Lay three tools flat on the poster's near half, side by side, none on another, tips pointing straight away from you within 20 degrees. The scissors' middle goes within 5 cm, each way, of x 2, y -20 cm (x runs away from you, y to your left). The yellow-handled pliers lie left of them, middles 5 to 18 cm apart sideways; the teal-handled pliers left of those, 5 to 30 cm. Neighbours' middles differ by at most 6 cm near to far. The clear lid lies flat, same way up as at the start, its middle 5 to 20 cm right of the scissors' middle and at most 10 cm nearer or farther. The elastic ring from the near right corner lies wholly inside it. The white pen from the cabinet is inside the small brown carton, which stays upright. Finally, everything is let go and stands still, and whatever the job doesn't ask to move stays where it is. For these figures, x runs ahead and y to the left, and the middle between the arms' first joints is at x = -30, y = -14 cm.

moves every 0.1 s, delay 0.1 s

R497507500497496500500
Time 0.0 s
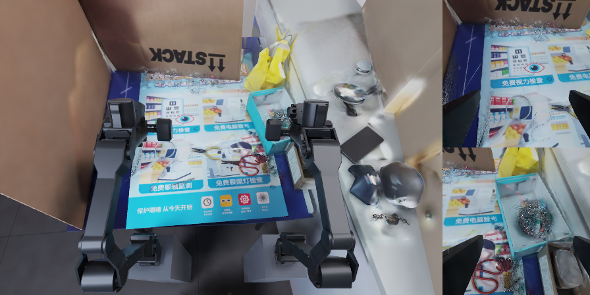C560 R558658368500564577600500500086 L442656365498562578600502501087

R494513500495491499500
R487528499489481498491
R481540499484474496491
R475553498480466493490
R472557498479462491492
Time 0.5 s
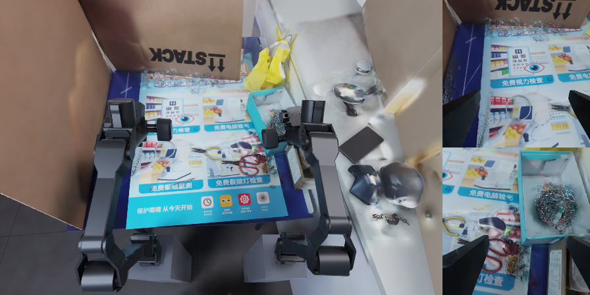C560 R552671368482577562596499529073 L442656365498562578600502501087

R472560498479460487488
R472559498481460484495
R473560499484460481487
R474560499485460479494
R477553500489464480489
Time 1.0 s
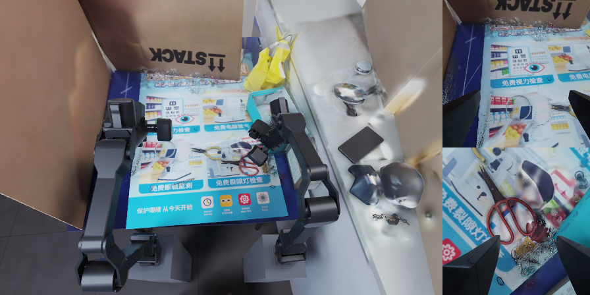C560 R538701367478596516555498584050 L442656365498562578600502501087

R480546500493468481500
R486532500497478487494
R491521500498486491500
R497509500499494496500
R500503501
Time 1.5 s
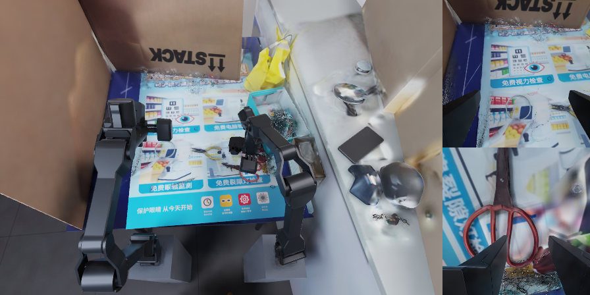C560 R530719366498600502516499599039 L442656365498562578600502501087

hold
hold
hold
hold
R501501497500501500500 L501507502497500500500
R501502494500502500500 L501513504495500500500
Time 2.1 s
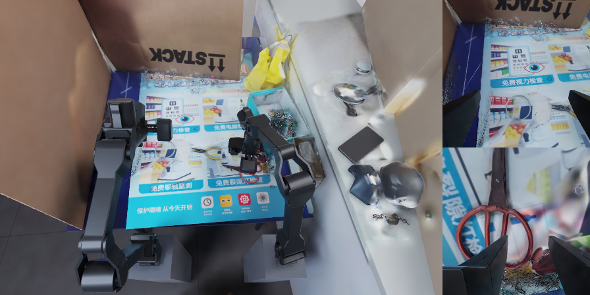C560 R530720366499600502515499599039 L442656365498562578600502501087

R501503487499505500500 L504529508488500500489
R500504483499506500500 L506541511483500500489
R500507482499506500500 L508555514478499500487
R500510483500506500500 L509559516476499500491
R501511489500504500500 L510563516475499499484
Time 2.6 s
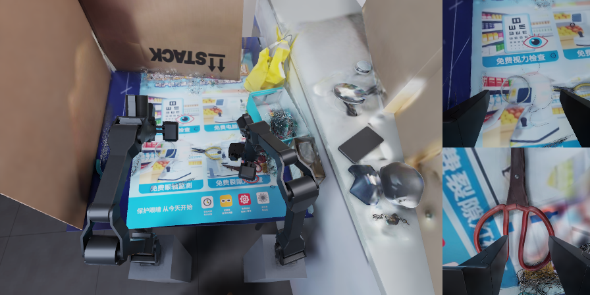C560 R530722360499600501523500597039 L445675370498581559600502500063

R500512494500503500500 L509562516475499499500
R500510498 L510561517475500499483
R500510498 L510562517474500499500
R501508500 L509555515477500500486
R500506500 L508548513480500500500
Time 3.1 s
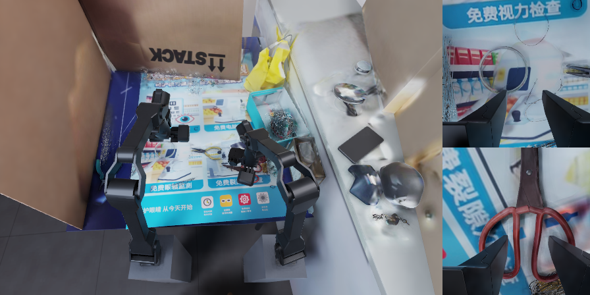C560 R530727357499600501526499596039 L449706378499598518600501501036

R499504499 L506532509487500500492
R500503499 L503520506492499499500
R500501500500500500462 L501508503496499500500
R501500500500500500462 L501503501
R501500499500500500475
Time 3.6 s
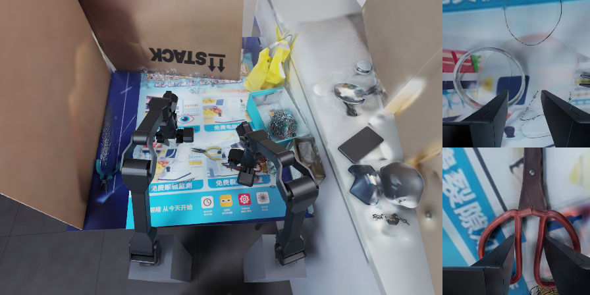C560 R530728357499600501526499597025 L451719381500600500600500502030

R501500500500500500478
R500500500500500500478
R500500500500500500478
R500496499
R500492500
R500485501
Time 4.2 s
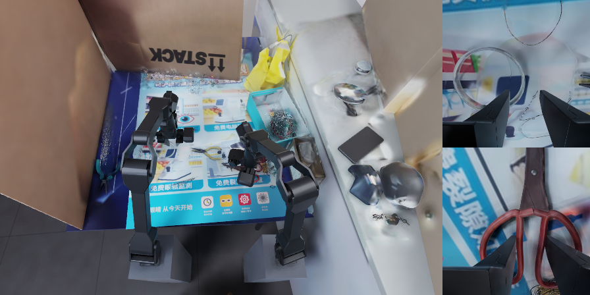C560 R530728357499600501526500596023 L452719381500600500600500502029

R500482501
R500483501
R500487500
R500493500
R499497501
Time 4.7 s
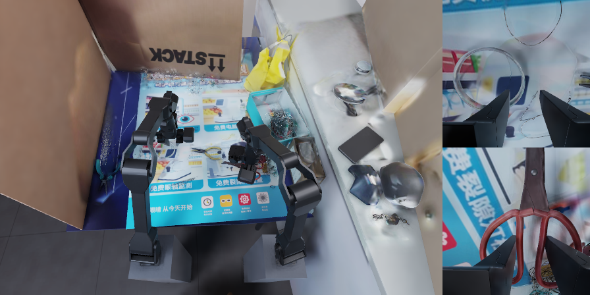C560 R531721357500600500526500596023 L452719381500600500600500502029

hold
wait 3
R498500500500505500490 L500502500
R495499499500510500490 L500503499
R489500496500521501490 L500506499
R484499495500529501490 L500508499
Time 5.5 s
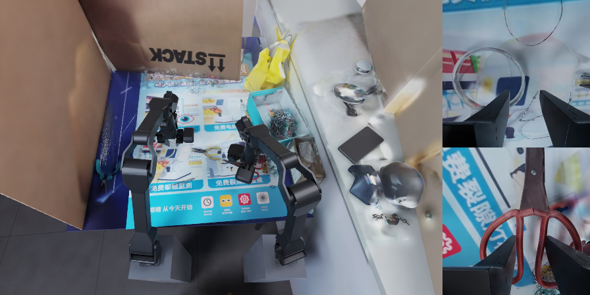C560 R529721357499600501536500593023 L452720381500600500600500502029

R480500493499538501490 L500509499
R477499492499542501490 L499510498
R476500491499545501490 L500510499
R476499492500546501490 L500508499
R478501493500541501490 L500505500
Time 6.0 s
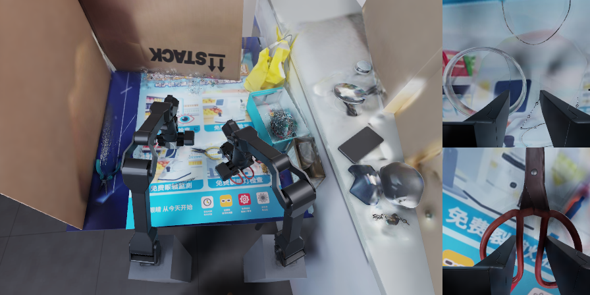C560 R518720353499600500587500550023 L452724380500600500600500502029

R481504493500538501490 L500505500
R486510495500527500490 L500504501
R490514497499519500490 L500504500
R495516499499508500490 L500504500
R500515499500503500490 L500503500
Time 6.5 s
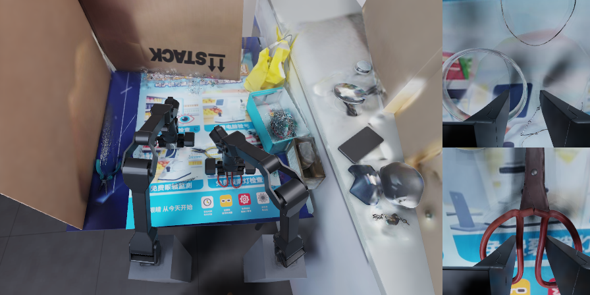C560 R511724351500600500600500502023 L452726380500600500600500502029

R500510500 L500502501
R500505500 L500502500
R500502500500500500515 L500502499500500500471
R500501499500500500515 L500501500500500500471
R501501499499500500514 L500499501500500500486
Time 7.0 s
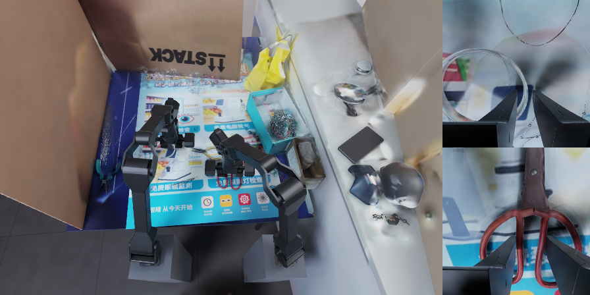C560 R511728351499600501600501501031 L451727380500600500600500502009

hold
hold
hold
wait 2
R499496500 L500496500
R500492500 L500492500
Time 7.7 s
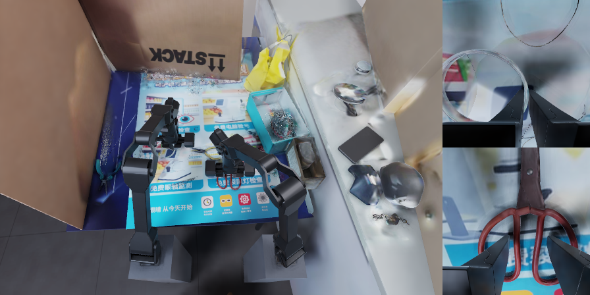C560 R511728351500600500600500501036 L451727380499600500600501502003

R500485500 L499486499
R500481500 L500482500
R500482500 L501483500
R500486500 L500487500
R500493500 L499494500
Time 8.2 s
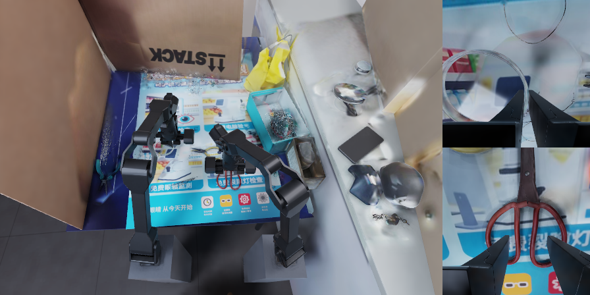C560 R511721351500600500600500501036 L451721380499600499600501502003

R500497500 L500497500
hold
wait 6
R506497499499497500500
R511494497498494500500 L500501500
R524486494496487499500 L501501499
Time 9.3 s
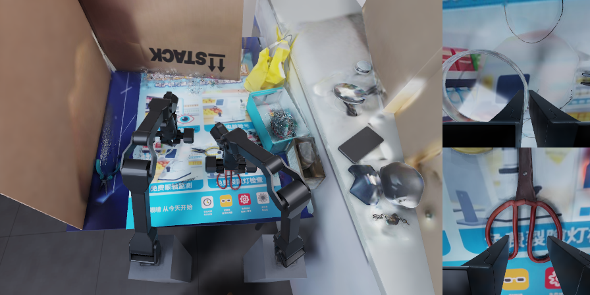C560 R512719350500600499600500503036 L451719380499600499600501502003

R534481491494481498500 L503501498
R544474490493476498500 L512501494500503500498
R550470488492473497500 L522500490500506500498
R553468487492472496500 L537501482500509500498
R553468487493471495500 L546501477500511500498
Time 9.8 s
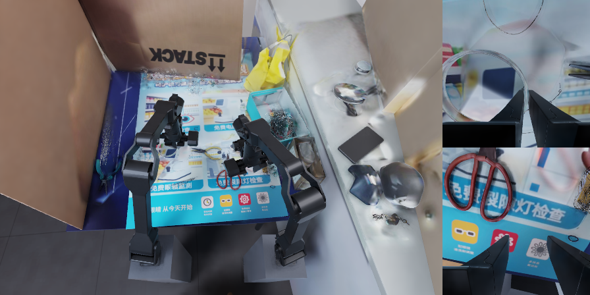C560 R532707346504599488592500539036 L458720377499600499600501496003

R553469487495471494505 L552501474500512500498
R553469487496472494505 L553500474500512500498
R553469489501472493500 L554500474500513500498
R553468489505471492500 L554501473500513500498
R554468488503471489500 L554500473500513500498
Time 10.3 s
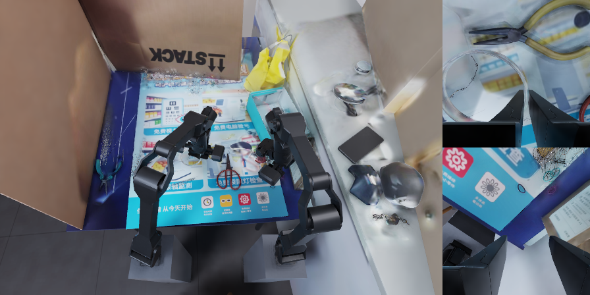C560 R558691340520598491562495578040 L484720365499600499597501475003

R554469488501472487500 L553500473500513499498
R555471488497475487500 L554499474500513499498
R555473487493477488500 L553500473500513500498
R556476487490480492500 L554499473500512500498
R557477486488482496500 L554499473500512500498
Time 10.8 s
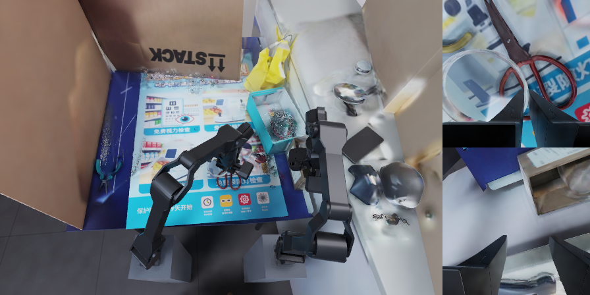C560 R586676334539592501520490598040 L511719351499600500588500453003

R556478487492482495505 L554499473500513500498
R555479487496482492505 L554499473500513500498
R545484491499485493500 L550502475500512500498
R535487493499488495500 L546504478500511500498
R520492496500493498500 L534510483500508500498
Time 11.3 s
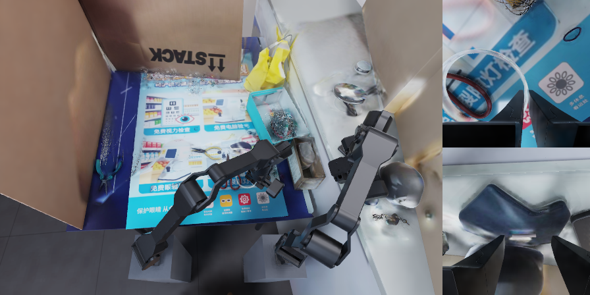C560 R612667328548588505491499600045 L537720339499600500576500435003

R510496498500496499500 L523514489500505500498
R503498500 L511517495
L504515499
L501510500
L500506500
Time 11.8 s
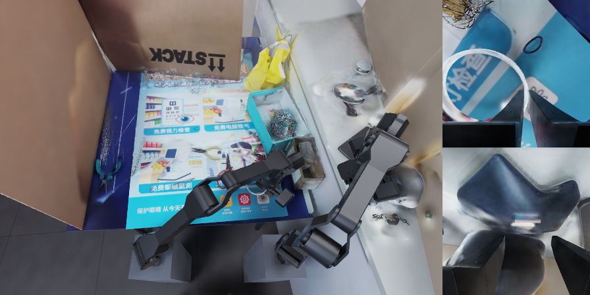C560 R616665327549587508486499599045 L545726335499600500572501430003

L501502500500501500515
L500501500500500500515
L500501500500500499513
hold
hold
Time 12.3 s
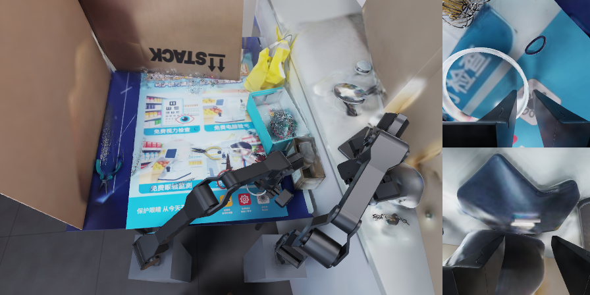C560 R616665327549587508486499599045 L545727335499600500572501430016

hold
hold
hold
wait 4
L500496500
L500493501
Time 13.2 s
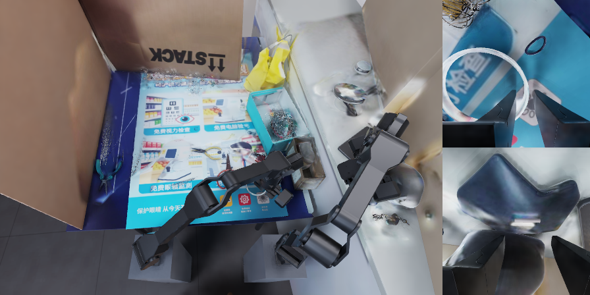C560 R616665327549587508486499599045 L545727335499600500572500430017

L497487503500497500500
L493483505500495500500
L481483513500486500500
L472486519500478500500
L460494527499469500500
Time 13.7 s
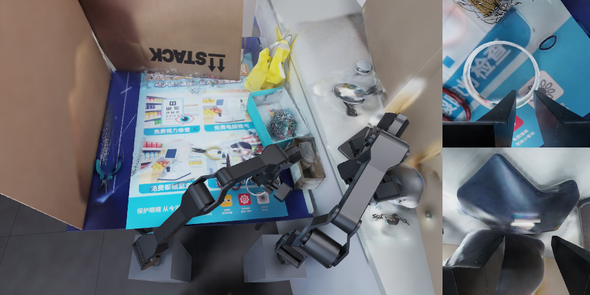C560 R616665327549587508486499599045 L540720338499600500580500440017

L454499532499464500500
L451502534499461500506
L451500535500460500506
L452500534500461499505
L450501534500461499500
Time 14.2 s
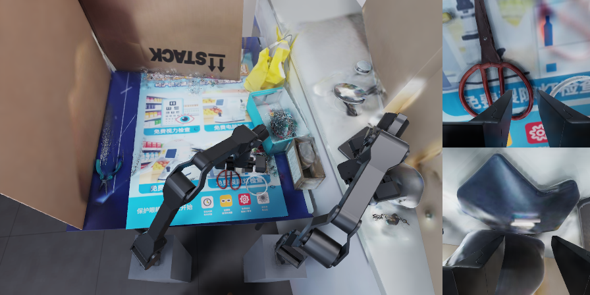C560 R616665327549587508486499599045 L517719354499600499600501500024

L450500535500461499500
L451500535500461500500
L456501531500465500500
L462500527500469499504
L474500519500479499505
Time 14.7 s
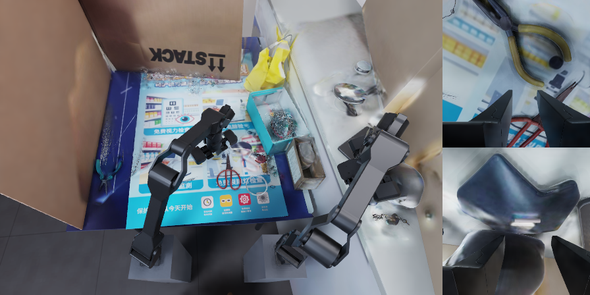C560 R616665327549587508486499599045 L493719370499600500579501561025

L483500512499486500500
L493500505499494500500
L498500502
hold
hold
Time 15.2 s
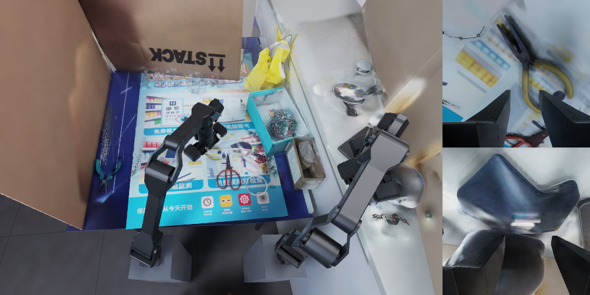C560 R616665327549587508486499599045 L487719375499600499567501574028

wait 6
R502503500 L500503500
R503505502 L499505501
R507512503500502500500 L500511501
R510517504 L501513502
R511519504500503500500 L501516501
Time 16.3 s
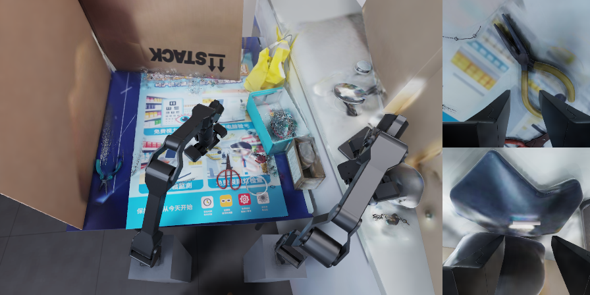C560 R618668328549587508486499599045 L487722375499600499567501574028

R510518503 L500515501501500500500
R506514502500502500500 L500512500
R503510501 L500508500
R500506501 L500504500
R500505500 L499503500
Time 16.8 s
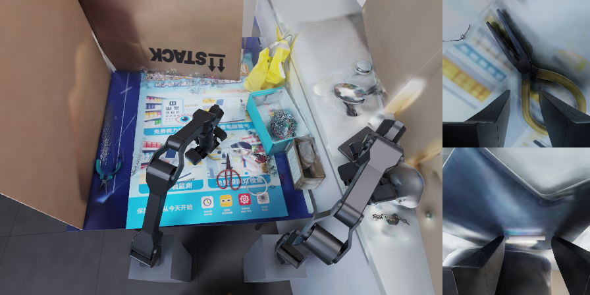C560 R621675329549587506490498599045 L488728375500600500567500574028

R500504499
R499502500
R500501500
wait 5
R499502500
hold
R500501500500500500460 L500500501500500500473
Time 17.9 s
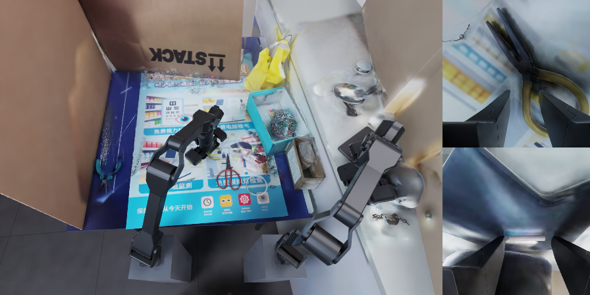C560 R621676329550587506490499599045 L487728375500600500567500574028

R499501500500500500460 L501500500500500500473
R499501500500500500469 L500500501500500500487
R499501501500500500474 L500500500500500500494
R499500501500500500474 L500500500500500500494
R499500501500499501474 L501500499500500500494
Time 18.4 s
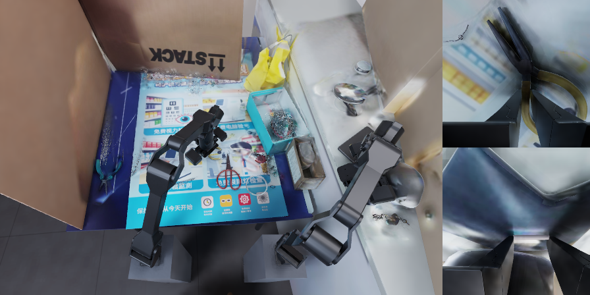C560 R622676329551586506490499600027 L488728375500600500567500574007

hold
hold
hold
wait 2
R498497500 L500497500
R497492500 L501493501
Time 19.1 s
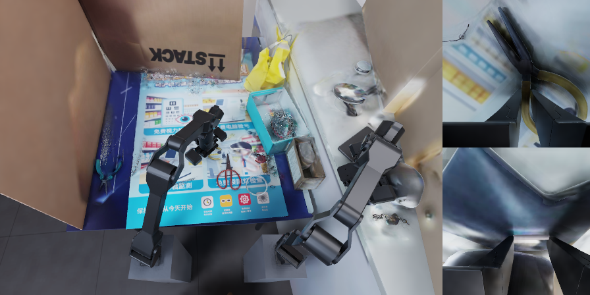C560 R621676329550586506490499600027 L487728375500600500567500574007

R492487502 L500487500500502500494
R488482503500500501490 L500483498500504500494
R476484508500501504490 L498483497501513500494
R467488512500500506490 L497485495501521500494
R456496520500500509490 L496491492501531501494
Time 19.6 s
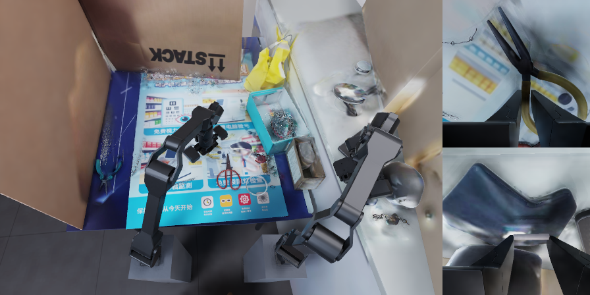C560 R613670331545589505490500599027 L487722374500600500575500566007

R450502524500500511490 L495496490500537501494
R450510526501500512490 L494499490500541501494
R454514526502500511490 L495498490501542501494
R464526524500500510490 L495499490501542501494
R471535523499500509490 L495498490501542501494
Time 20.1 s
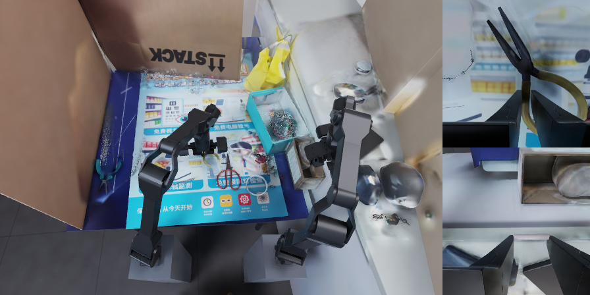C560 R590675342528596504490499600027 L484720369499600500600501506007

R482540520499500507490 L495499491500537501494
R488538518501500505490 L495499492501533501494
R493528512501500503490 L497499494501522500494
R496518509 L498498497501515500494
R498506505 L500499499500506500494
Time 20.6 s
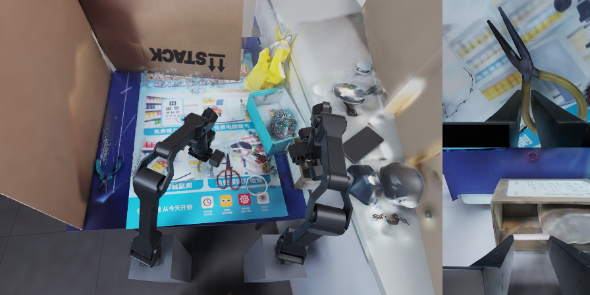C560 R583693350518598502490499600027 L481720365500600500588500453007

hold
R500497502
R500498501
R500498501
hold
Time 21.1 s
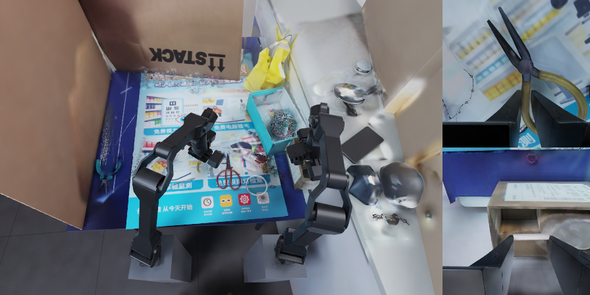C560 R582694351518598502490499600027 L481720365500600500586500450007

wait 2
R501503501 L500501500
R502508501 L500503500
R504517500 L500507500
R506524500 L499510500
R508530500 L500512500
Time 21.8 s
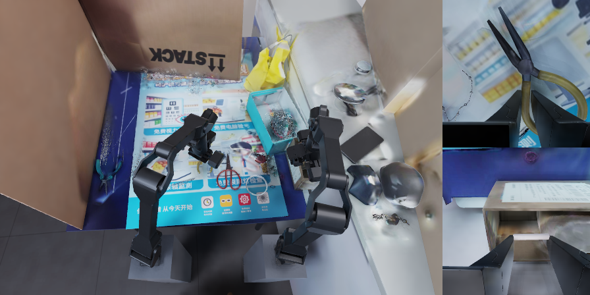C560 R583698351518598503491498600027 L481721365500600500586500450007

R509533500 L500512500
R507531501 L500510500
R506527500 L499509500
R505519500 L500507499
R504515500 L500506499
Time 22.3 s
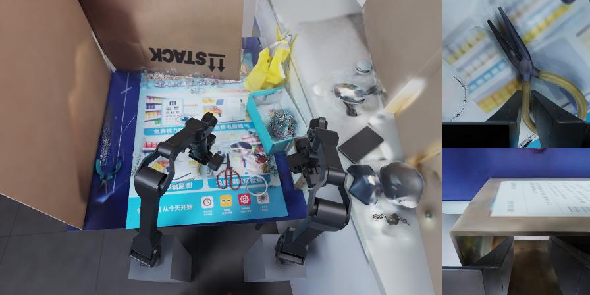C560 R587712351518598503491499600027 L481726365500600500586500450007

R502510500 L500503499
R501507499 L499502500
R501502500500500501514 L500501500500500500515
R500501500500500501511 L500501500500500500515
R500501500500500500510 L499501500500500500514
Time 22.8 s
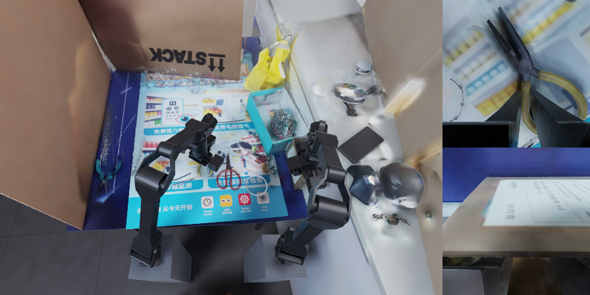C560 R588716351518598503491499600034 L481727365500600500586500450016

hold
hold
hold
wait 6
R499495500 L500496500
R498491500 L500492500
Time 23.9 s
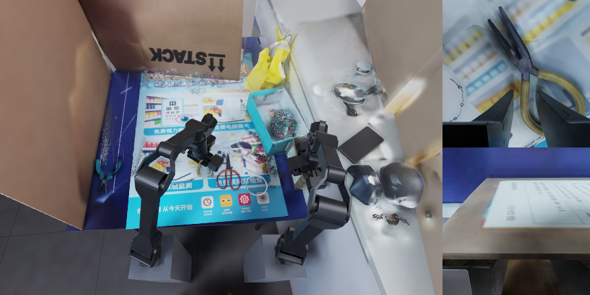C560 R588716351517598503491499600035 L481728365500600500587500450021

R495480501 L495487499
R493472500 L490482498499500501500
R490463499 L475484497497500502500
R487460498 L463487496495500503500
R479460497500500502500 L449493494493500504500
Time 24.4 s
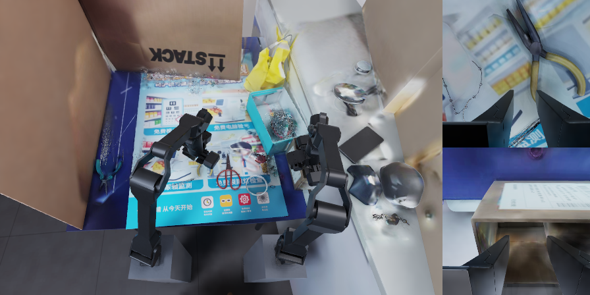C560 R584703351517598503490499600035 L475721364498600497587500450021

R472461495500500503500 L442499492492500505500
R464465491500500504500 L438501492492500505506
R458469490500500506500 L437501492492500506506
R461487490499500506500 L437501492492500506505
R467501491499500505500 L437501492491500506500
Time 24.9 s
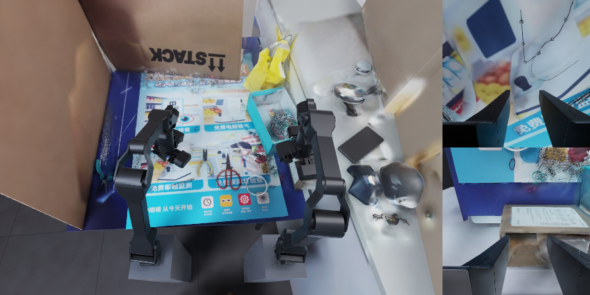C560 R568686347511599502490499599035 L445720360491598485587500450028

R477526491499500504500 L438501492491500505500
R484541492500500505500 L437501492492500505500
R489554493499501504500 L437500492492500505505
R490557494500500504500 L437500492492500505505
R491553494500500503500 L444500493492500505500
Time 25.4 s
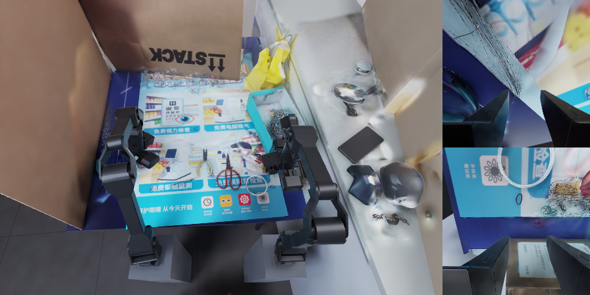C560 R558703343504600501490499600035 L414720356483594471587500450032

R493546495500500503500 L451500493493500504500
R495532497 L467500496495500503500
R496521497499500502500 L478500497497500502500
R498509500 L490501499
R500503500 L497500499
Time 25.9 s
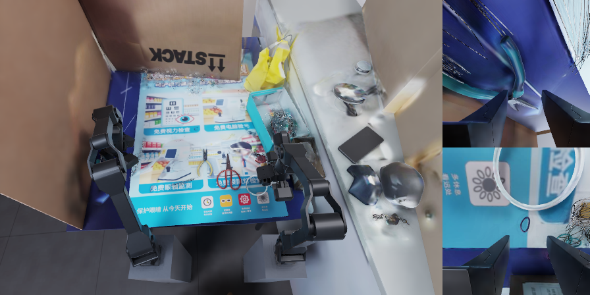C560 R555720341500600501490499600035 L396720354478590463587500450033

hold
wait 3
R500504500 L499504499
R499508500 L498506497
R499514500 L498511496
R500517501 L498515495
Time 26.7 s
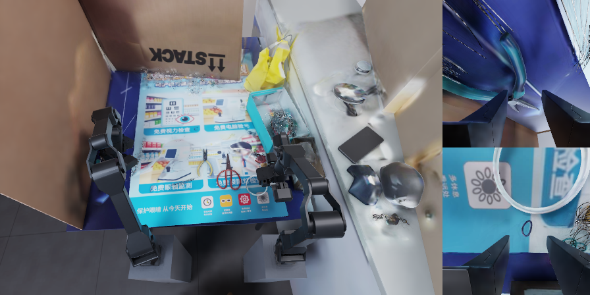C560 R555723341500600501490499600035 L395722353478590462587499450033

R500516501 L498515496
R500513500 L499513498
R500508500 L499509500
R500504500 L500505500
L500502500
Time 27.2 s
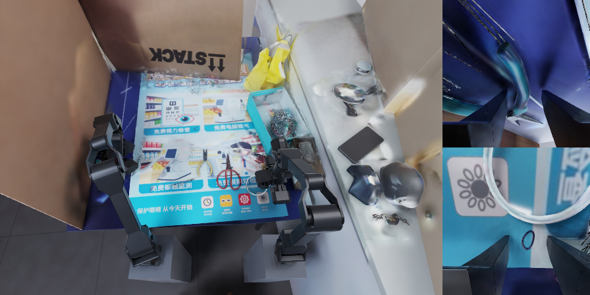C560 R555729341500600501490499600036 L394728352478590462587500450033

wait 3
R500502499
R500502499
R500502499
hold
R500502499
hold
R500502499
R500501498
hold
hold
R500501499
R500500499
R500500499500500500464 L500500500500500500468
R500500501500500500464 L500500500500500500468
R500497501501500500478 L500500499500500500483
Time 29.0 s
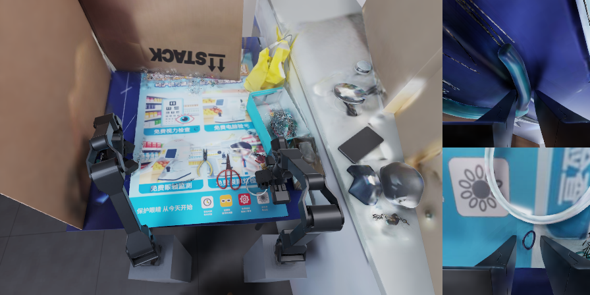C560 R555729341499600500491500600015 L394728352478590462586500450015

R500497500501500500492 L500500500500500500490
R499499500500500500492 L500500500500500500490
R500500499500500500492 L500500500500500500490
R500495500 L500496500
R500491500 L501492501
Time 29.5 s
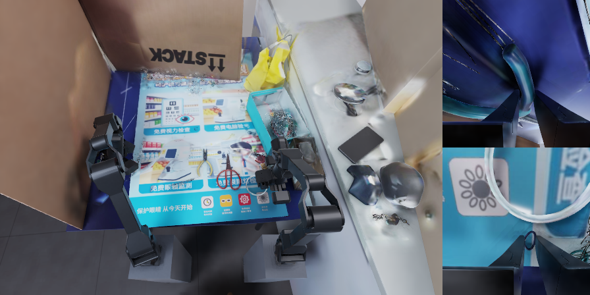C560 R555728341499600501491499600009 L394728352478590462586500450011

R500485500 L501486503
R500482500 L501481503
R500484500 L501484502
R500487500 L501487502
R500493500 L501493501
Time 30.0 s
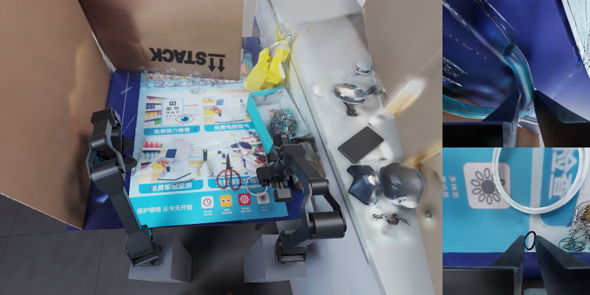C560 R555721341499600501491499600008 L395722352478590462586500449011

R500497500 L500497501
hold
hold
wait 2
R498500499 L505499501500496500490
R496499500 L511499500500493500490
